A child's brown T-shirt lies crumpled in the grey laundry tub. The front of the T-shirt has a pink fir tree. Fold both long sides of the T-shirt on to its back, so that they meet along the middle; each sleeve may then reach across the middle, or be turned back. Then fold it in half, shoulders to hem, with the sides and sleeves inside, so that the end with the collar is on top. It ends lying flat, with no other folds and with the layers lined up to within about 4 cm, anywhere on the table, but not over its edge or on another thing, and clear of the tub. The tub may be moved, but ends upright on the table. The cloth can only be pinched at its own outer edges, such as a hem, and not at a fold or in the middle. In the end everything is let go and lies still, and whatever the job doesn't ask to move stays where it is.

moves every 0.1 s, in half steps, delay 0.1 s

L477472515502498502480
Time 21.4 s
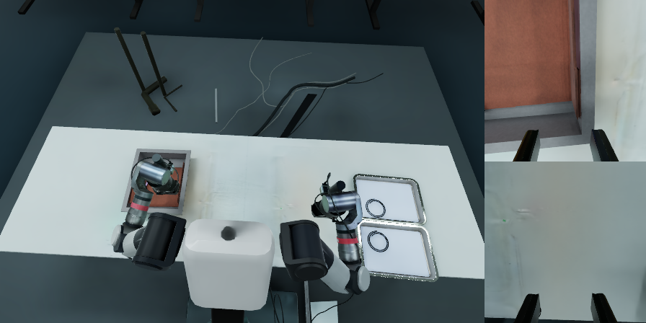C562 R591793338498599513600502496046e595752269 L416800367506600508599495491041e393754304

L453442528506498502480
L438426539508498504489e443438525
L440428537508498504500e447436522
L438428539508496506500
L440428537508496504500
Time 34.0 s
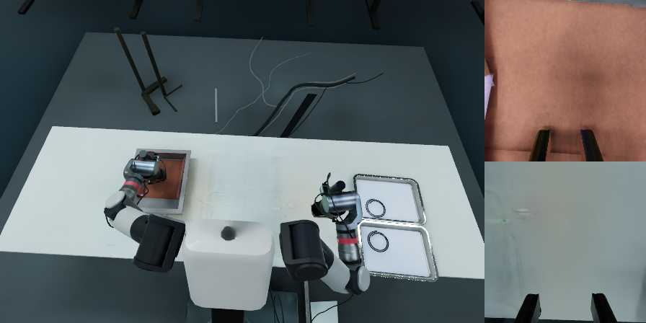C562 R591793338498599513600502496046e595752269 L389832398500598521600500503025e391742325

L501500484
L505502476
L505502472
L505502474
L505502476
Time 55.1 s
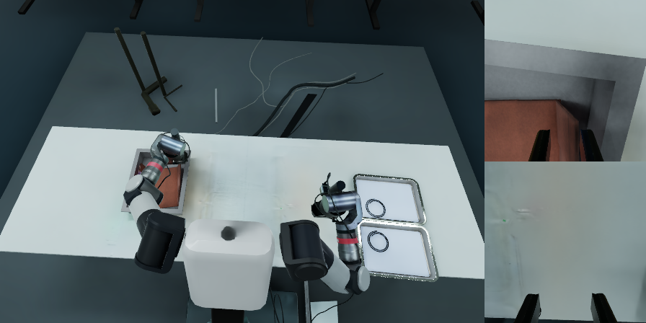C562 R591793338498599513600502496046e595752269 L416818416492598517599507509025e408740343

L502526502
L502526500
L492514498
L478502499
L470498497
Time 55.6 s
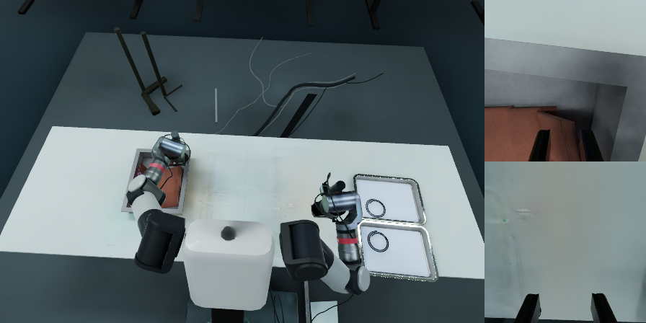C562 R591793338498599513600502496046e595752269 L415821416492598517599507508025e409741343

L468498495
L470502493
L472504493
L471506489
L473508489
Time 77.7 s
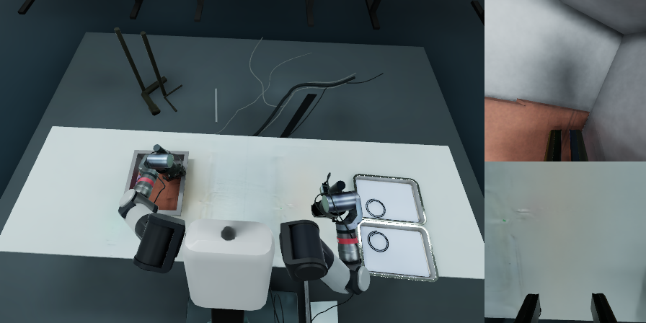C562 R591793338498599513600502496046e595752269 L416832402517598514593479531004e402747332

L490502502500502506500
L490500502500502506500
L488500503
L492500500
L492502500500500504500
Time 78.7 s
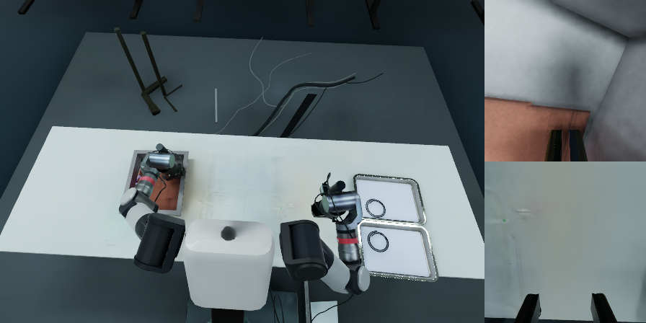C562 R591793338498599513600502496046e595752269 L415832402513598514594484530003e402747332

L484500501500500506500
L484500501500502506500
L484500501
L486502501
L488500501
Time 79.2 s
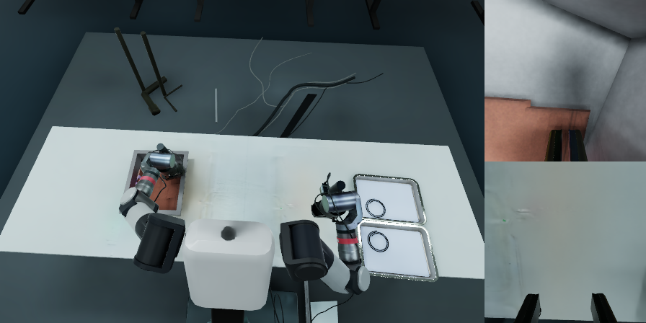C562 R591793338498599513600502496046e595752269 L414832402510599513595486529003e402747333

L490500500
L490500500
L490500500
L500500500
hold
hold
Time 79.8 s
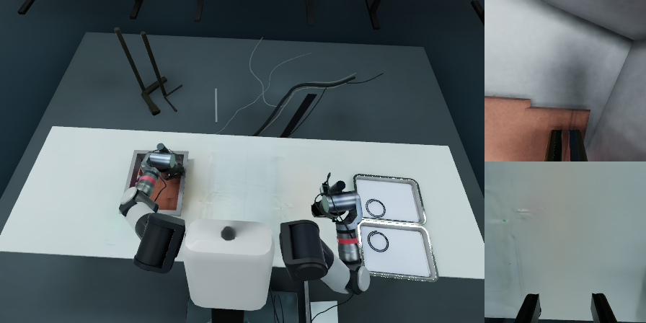C562 R591793338498599513600502496046e595752269 L414832403509599513595487529003e402747333

hold
hold
hold
hold
hold
hold
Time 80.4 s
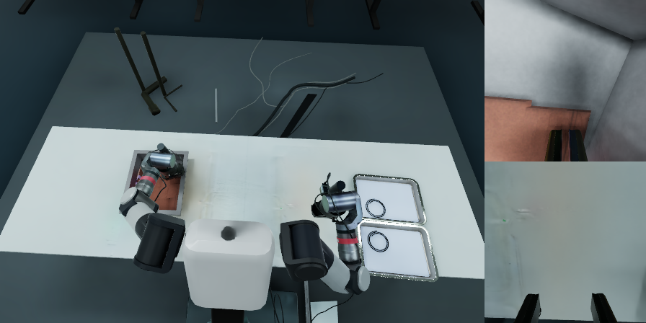C562 R591793338498599513600502496046e595752269 L414832403509599513595487529003e402747333

hold
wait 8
L498500500500500498530
L498500500500500498530
L492502498500500502518
L488504497498500502505
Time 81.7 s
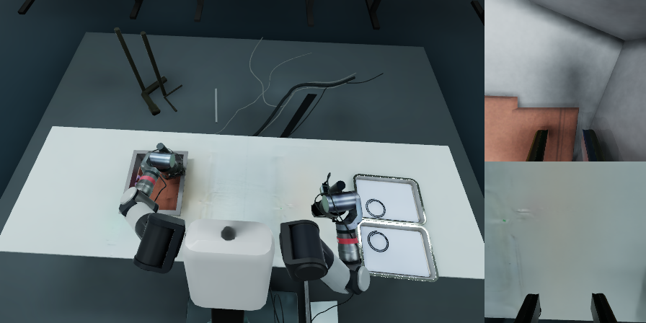C562 R591793338498599513600502496046e595752269 L414832403511598514595485529030e402747333

L490504496
L490504496
L492504496
L492502496
L492502496
L494502496
L500500500500500500500
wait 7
L500498500500500500485
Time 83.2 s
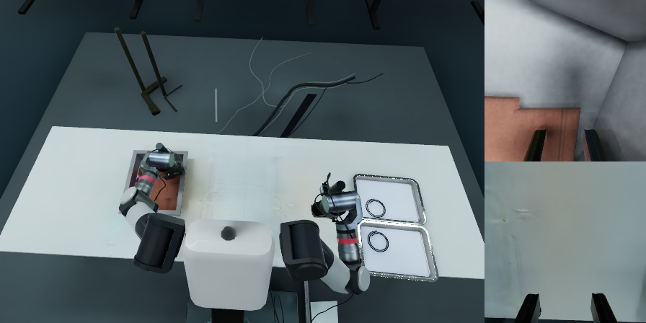C562 R591793338498599513600502496046e595752269 L414832403511598514595485529031e402746333

L500498500500500500485
L504500500498502502491
L504500502498502504500
L504500504498502504500
L502502502498504506500
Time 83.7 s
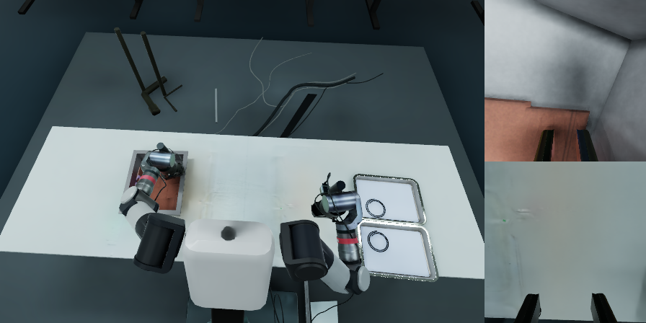C562 R591793338498599513600502496046e595752269 L413832403508599512595489528017e403746334

L500504502496504506500
L500504502496504504500
hold
hold
hold
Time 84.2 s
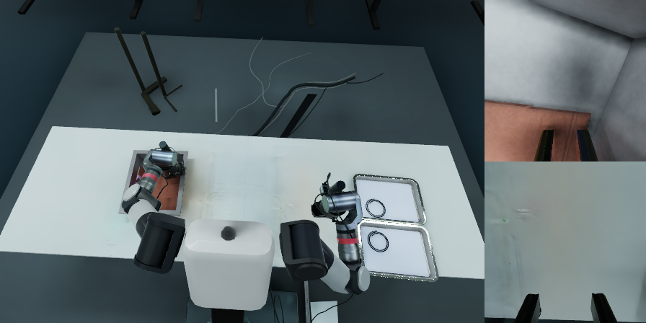C562 R591793338498599513600502496046e595752269 L413832403506599510596491526017e405746336

hold
hold
L506496500500508496488
L512488499500516492488
L516490501498512492495
L506494504500508496500
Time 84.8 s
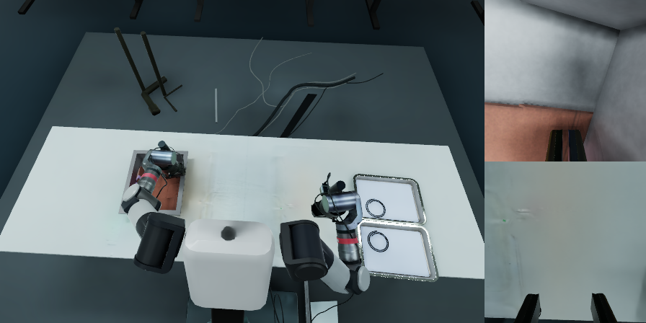C562 R591793338498599513600502496046e595752269 L415831403511599508597488519001e405746336

L508496504500506498500
L510498504500504498500
L512498503500504496500
L514498503500504496500
L514498503500504496500
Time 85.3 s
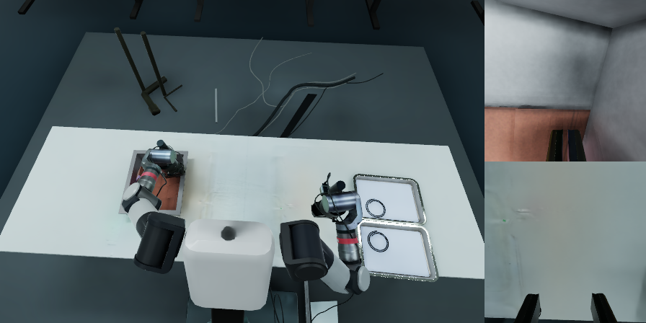C562 R591793338498599513600502496046e595752269 L415831403512599508598487515001e405745337

L516498503
L516498503500504496500
L514498503
L512500503
L510502504
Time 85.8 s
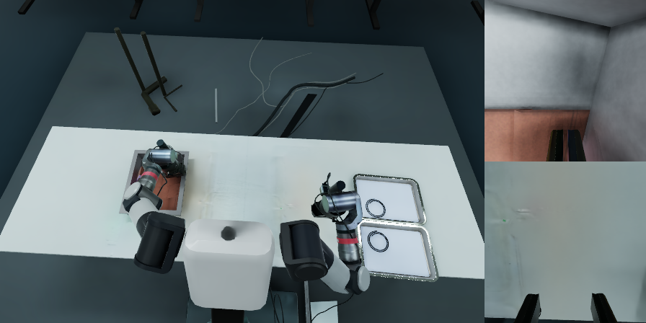C562 R591793338498599513600502496046e595752269 L416831403514599507598486513001e406745338

L510502504
L510502504
L510504504
L512506503
L512504503
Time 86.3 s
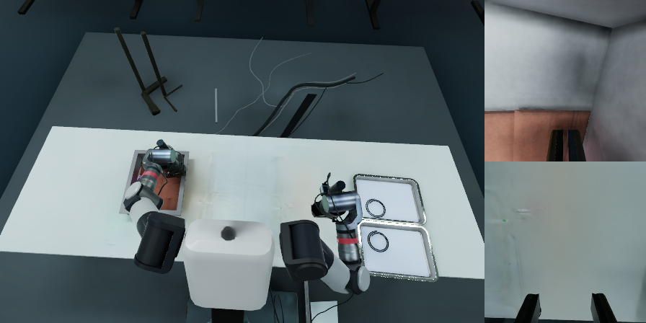C562 R591793338498599513600502496046e595752269 L416832403514599507598485513001e407745338

L512504501
L510502500
L510502500
L510502500
L510500502
L510500502
L510502500
L510502500
L508500502500502500521
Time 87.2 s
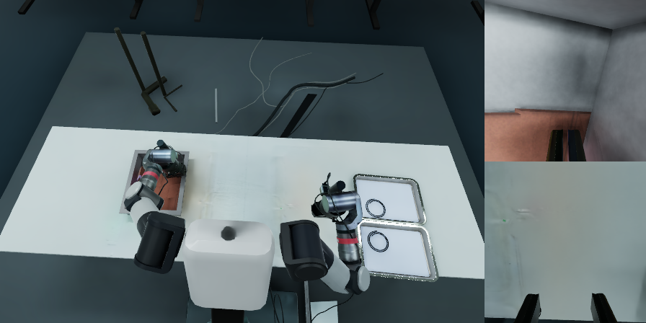C562 R591793338498599513600502496046e595752269 L417832403514599507598485513001e407745338

L506500502500500500521
L502500500500500500520
L500502498500500500513
L492502498500498502505
L492502498
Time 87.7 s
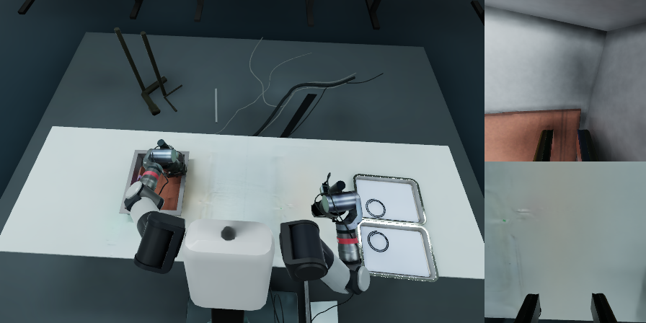C562 R591793338498599513600502496046e595752269 L417832404514599508598485513019e407745338

L492504498500498504500
L492504498
L490502498
L488502499500498506500
L486502499500498506500
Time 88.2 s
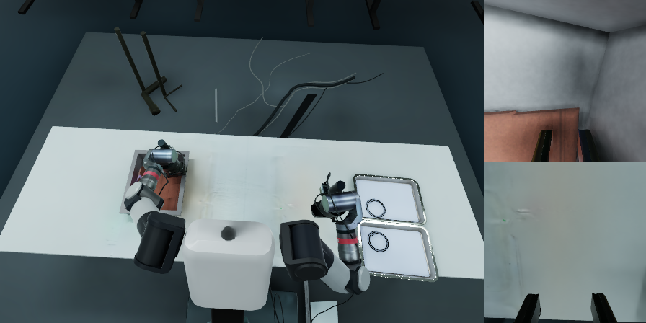C562 R591793338498599513600502496046e595752269 L417832404512599508598486515021e407745338

L486502499
L488502499
L490502498
L490502498
L490502498
L490502498
L490502498
L490502498
L490502498
L490500498498498504478
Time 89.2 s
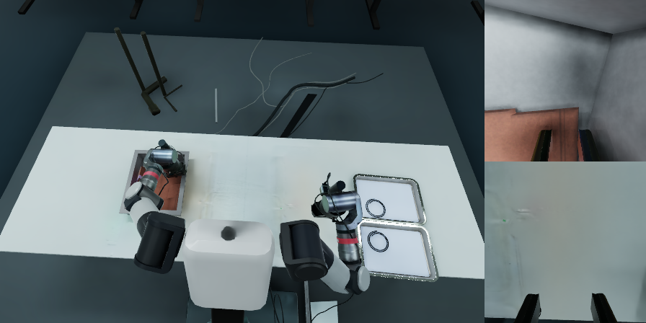C562 R591793338498599513600502496046e595752269 L416832404511599508598488515015e407745338

L490500498498498504478
L498498498500500502491
hold
hold
hold
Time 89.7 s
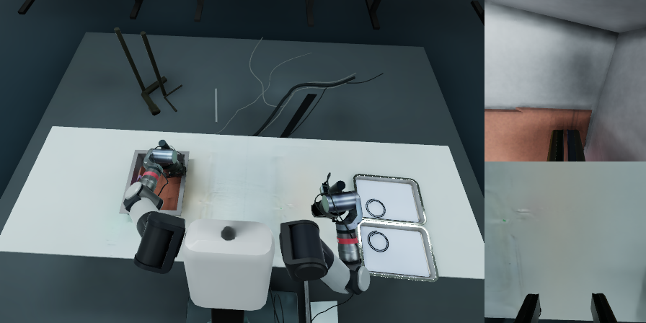C562 R591793338498599513600502496046e595752269 L416832403510599508598489516000e407745338

hold
hold
hold
hold
hold
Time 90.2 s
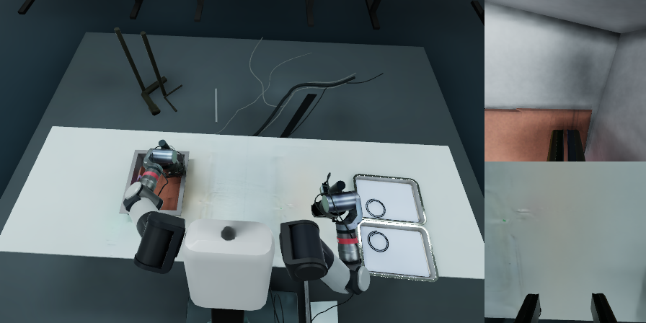C562 R591793338498599513600502496046e595752269 L415832403510599508598489516000e406745338

hold
hold
hold
hold
L504496500500504496514
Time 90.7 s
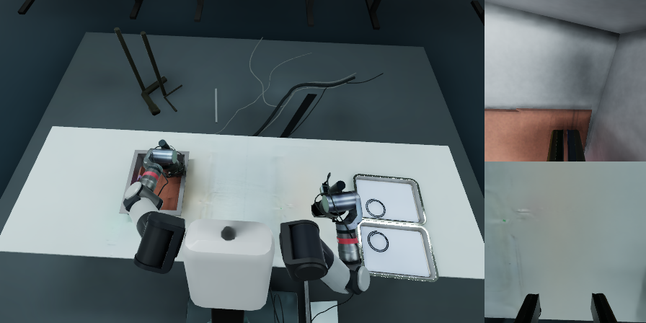C562 R591793338498599513600502496046e595752269 L416832403510599508598489515001e406745338

L508492502500508494506
L508492502500506496500
L510496504
L510498504
L510498504500502498500
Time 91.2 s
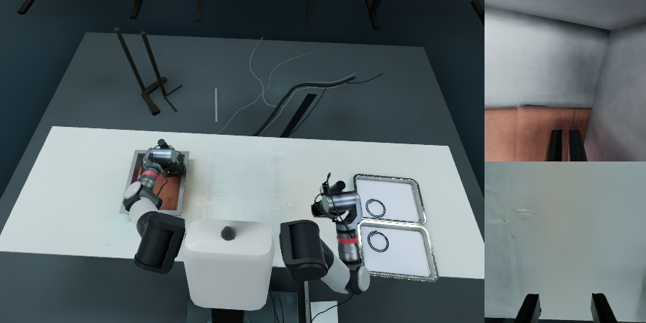C562 R591793338498599513600502496046e595752269 L416831403512599507599487512002e406745338

L512500501
L512500501
L514500501500502496500
L516500501
L516500501
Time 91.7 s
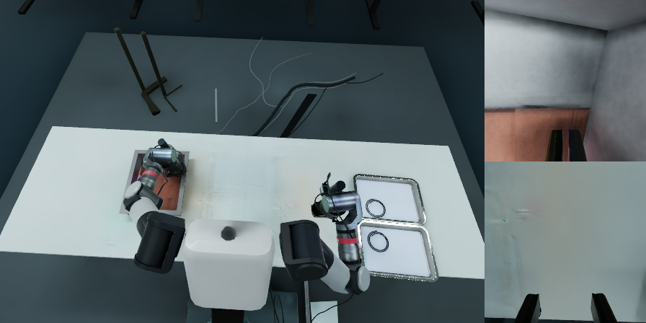C562 R591793338498599513600502496046e595752269 L417831403512599507599487510002e407745338

L518500501
L518500501500502496500
L520500503
L520500503
L520500503502502496500
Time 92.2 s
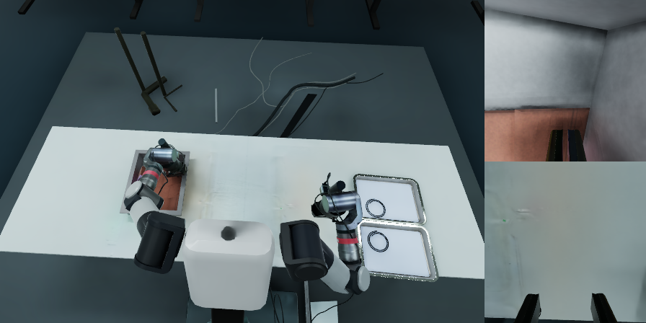C562 R591793338498599513600502496046e595752269 L418831403513599506599486510001e407745338

L516500501
L512500501
L510500502
L510500502
L510500502
L508500502
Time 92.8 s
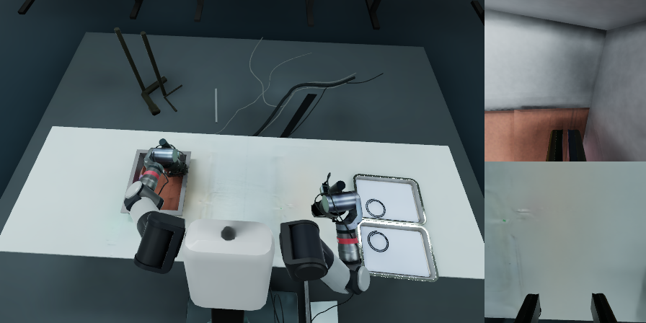C562 R591793338498599513600502496046e595752269 L419831403514599507599485509001e407745338

L506500502
L504500502
hold
hold
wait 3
L496492500
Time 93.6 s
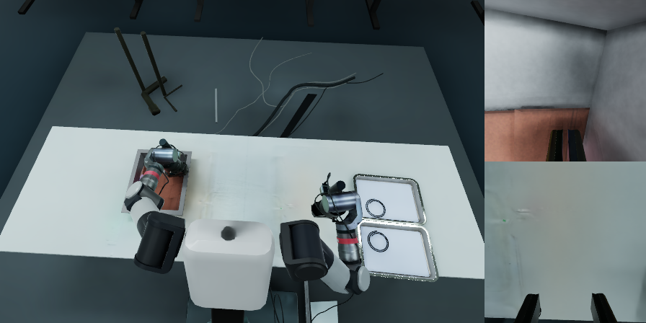C562 R591793338498599513600502496046e595752269 L420831404515599507598485509001e407745338

L492486500
L494478500500504494500
L492474496500508490500
L494484496500504494500
L498496496
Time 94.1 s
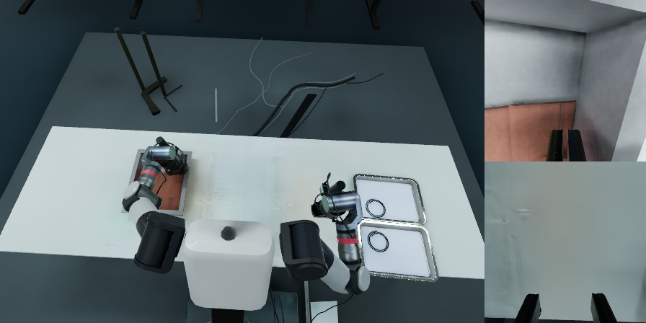C562 R591793338498599513600502496046e595752269 L421826404522597507597478505001e405744338

L502500496
L504500496
L500502494
L496506494
L494510494
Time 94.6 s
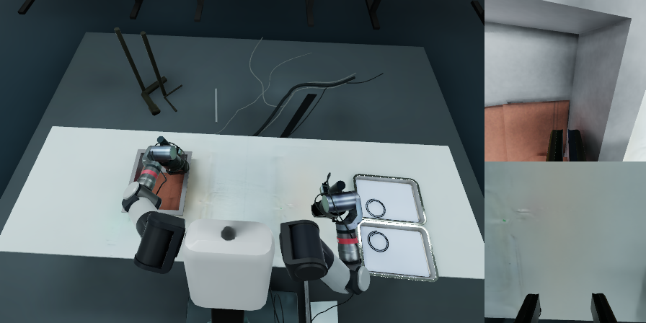C562 R591793338498599513600502496046e595752269 L423826404521597507597478505001e405744338

L494512494
L494510498
L494508498
L494508498
L494508498
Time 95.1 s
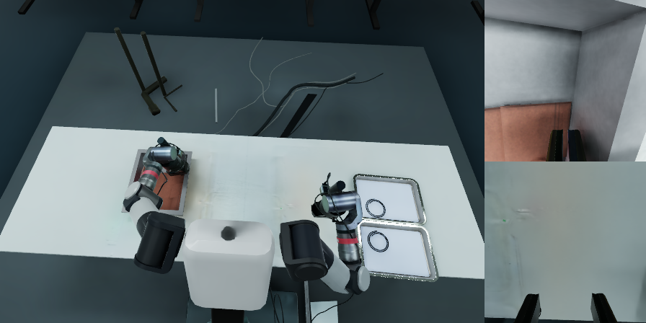C562 R591793338498599513600502496046e595752269 L423828404521597507597478505001e406745338

L494508498
L494506498
L494506498
L494506498
L494506498
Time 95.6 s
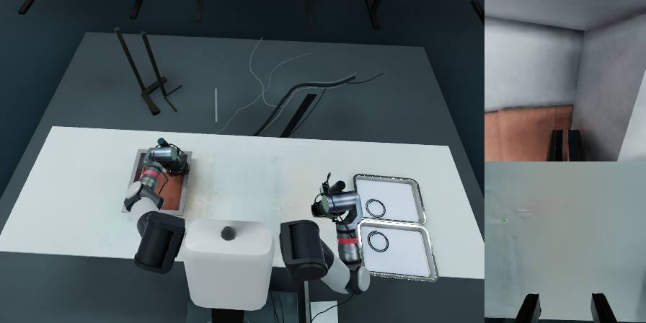C562 R591793338498599513600502496046e595752269 L423829404521597507597478505001e407745338

L494506498
L494508496
L494508496
L494508496
L494506496
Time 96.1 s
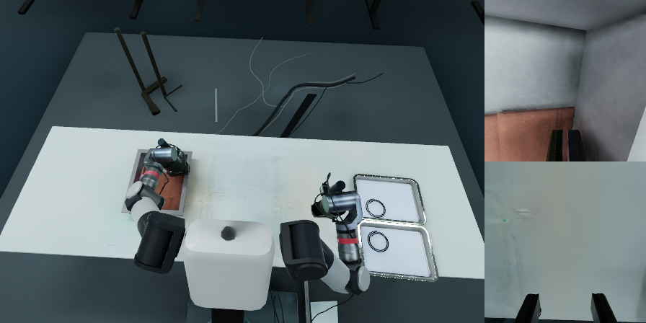C562 R591793338498599513600502496046e595752269 L423831404521597507597478505001e408745339

L494504498
L494502498
L494502498
L494502498
L494502498
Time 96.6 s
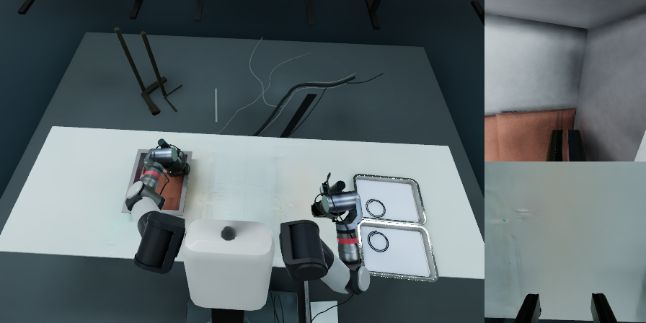C562 R591793338498599513600502496046e595752269 L423831404521597507597478505001e408745339

L494500498
L494500500
L496500500
L496500498
hold
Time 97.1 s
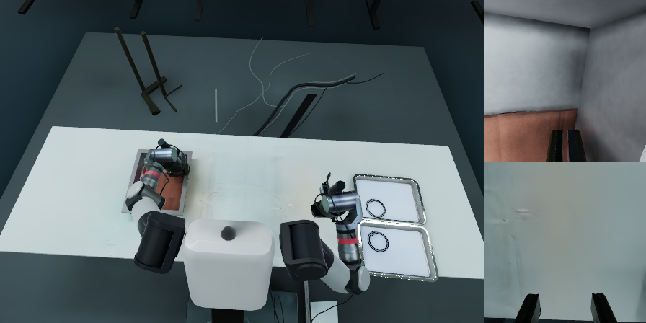C562 R591793338498599513600502496046e595752269 L423831404521598507598479505001e408745339

hold
hold
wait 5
L500502500
L498504500
L498506502
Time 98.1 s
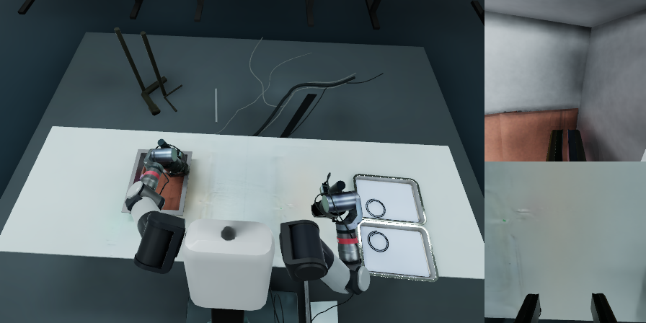C562 R591793338498599513600502496046e595752269 L422831403520598506598479505001e408745339

L502504504
L506504502
L504504500
L504506500
L504506500
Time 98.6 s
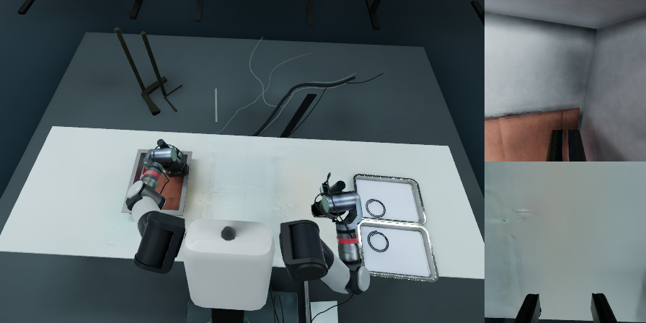C562 R591793338498599513600502496046e595752269 L422832404520598507598479505001e409745339

L506504498
L504504496
L504506496
L504506496
L504504496
L504504496
L504504496
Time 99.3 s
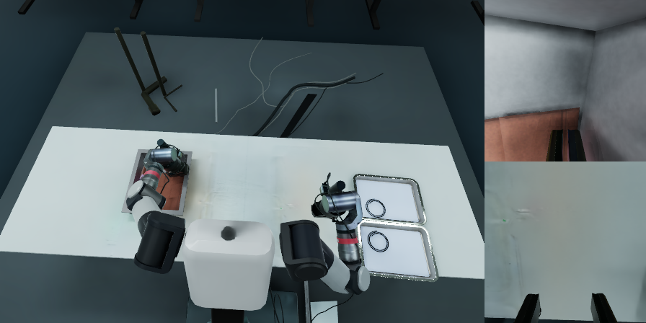C562 R591793338498599513600502496046e595752269 L422832404521598507598479505001e409745339

L502504496
L502506496
L502506496
L502504498
L502504498
L504504496
L504504496
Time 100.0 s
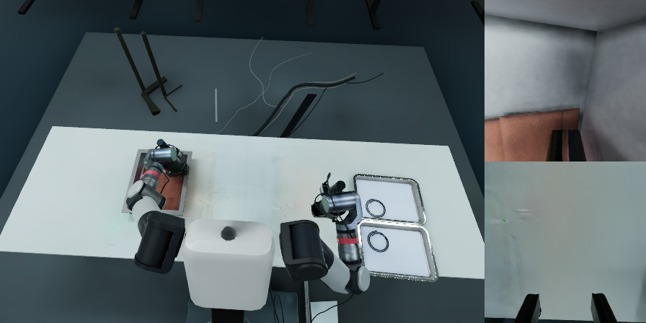C562 R591793338498599513600502496046e595752269 L422832404520598507598479505001e409745339

L504504496
L502504496
L502504496
L500504496498500502523
L498504498498498504523
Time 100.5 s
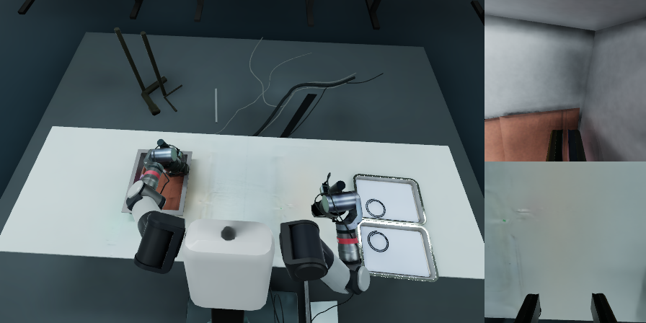C562 R591793338498599513600502496046e595752269 L422832404520598507598480506015e409745339

L496504496498498506514
L500504496500498504505
L498504496500498504500
L500504496
L498502496498498504500
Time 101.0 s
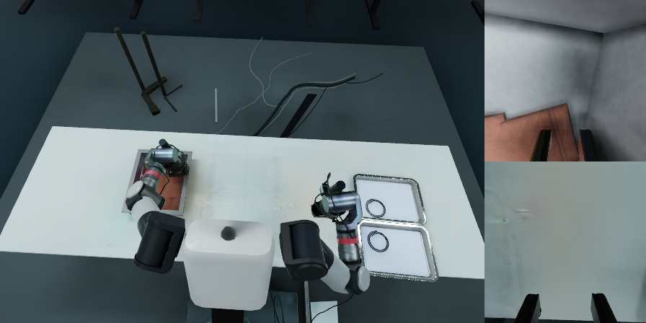C562 R591793338498599513600502496046e595752269 L421832404516598507598483508023e408745339

L496502496498496506500
L496502496498498508500
L494502498500498506500
L494502498500498504500
L496502498
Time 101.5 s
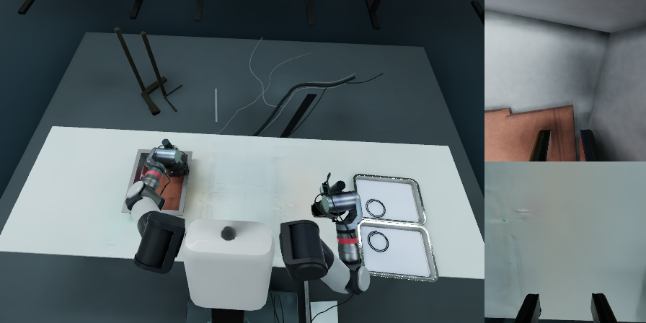C562 R591793338498599513600502496046e595752269 L420832404511599507599488511024e408745339

hold
hold
hold
hold
L502502500500500500476
L504502500500500500476
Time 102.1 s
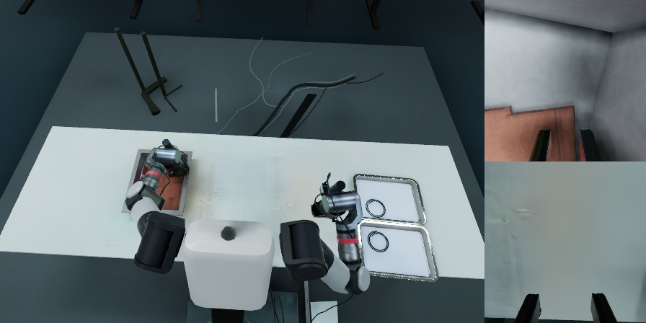C562 R591793338498599513600502496046e595752269 L420832404511599507599488511013e408745339

L504502500500500500487
L504500502500500500488
L504500502500500500488
L504500502500500500488
L504500502
L504498500
L504498500
hold
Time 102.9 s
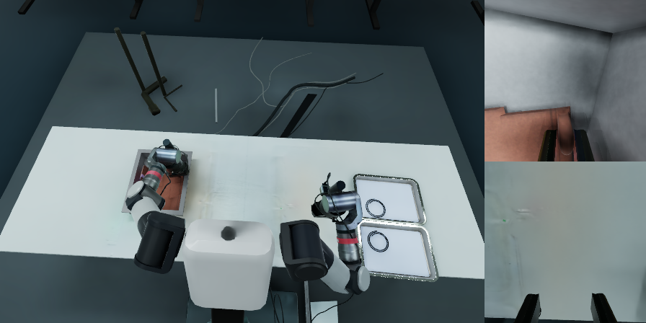C562 R591793338498599513600502496046e595752269 L420832404511599507599489511012e408745338

hold
hold
L494454498504500500490
L490408496508500500490
L482384501510500500490
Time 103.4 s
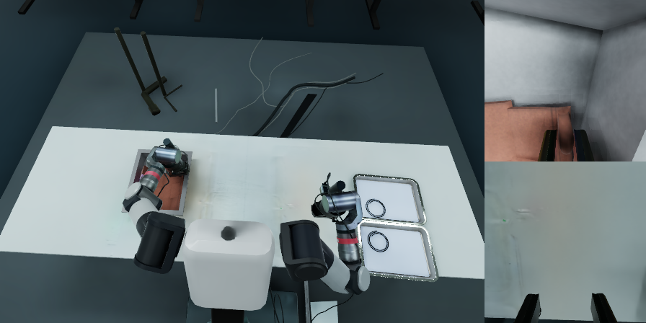C562 R591793338498599513600502496046e595752269 L420823404511599510599488511012e403743336

L484386497508500498490
L474394495510502498490
L462402494512504499490
L458406490510504502490
L458406490510504500490
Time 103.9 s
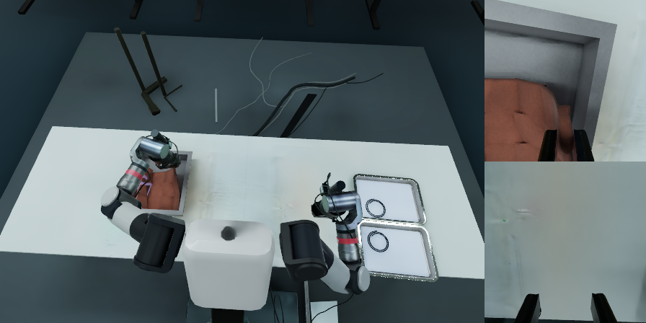C562 R591793338498599513600502496046e595752269 L412794401513598518599486507012e387732328

L458406490510504500490
L457406488510504502490
L460404490510506502490
L460404490510506500490
L460404490510504500490
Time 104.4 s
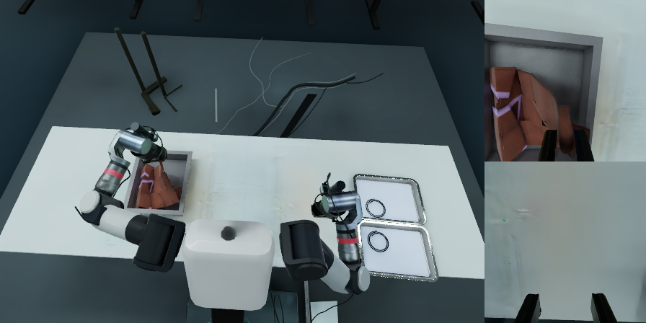C562 R591793338498599513600502496046e595752269 L402770398514596525599485501012e378720320

L459406488510504500490
L453404486510512504490
L447404486510518508490
L445404486510518508490
L445404484508518506490
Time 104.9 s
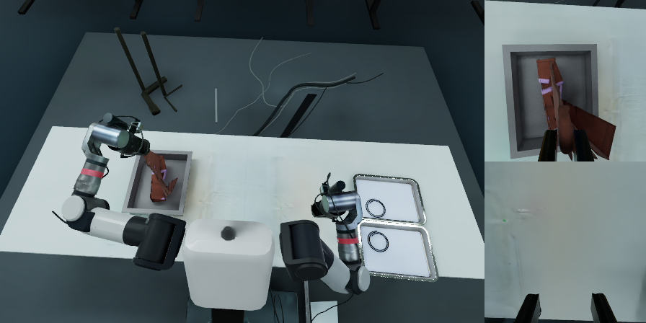C562 R591793338498599513600502496046e595752269 L390747395515594531598489486012e373708315

L445402484508518506490
L447402486510518508490e495442484
L449402486510520508490e497436484
L447402484508520508490
L447402484508518506490
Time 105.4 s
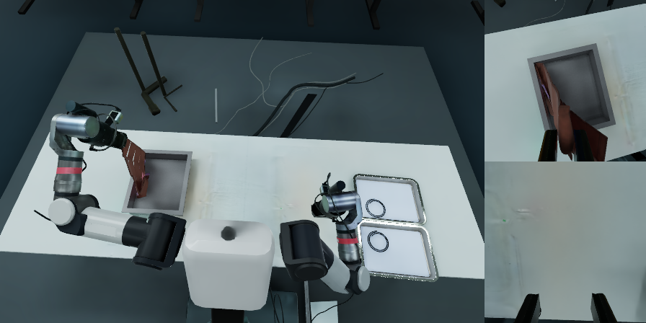C562 R591793338498599513600502496046e595752269 L377725390515593534595496469012e372697312

L449400486510518506490
L472438493508510504490
L494478500
L500498500
hold
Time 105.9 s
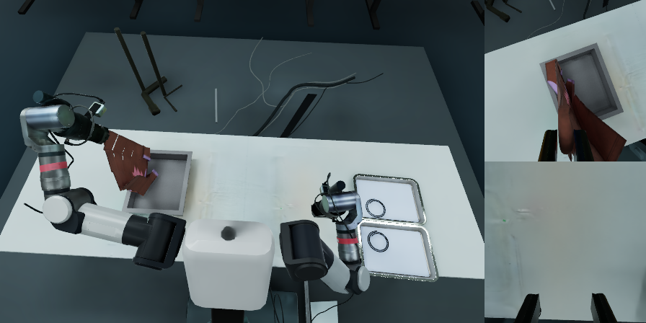C562 R591793338498599513600502496046e595752269 L371713389516591537592500462012e373689312

hold
hold
hold
hold
hold
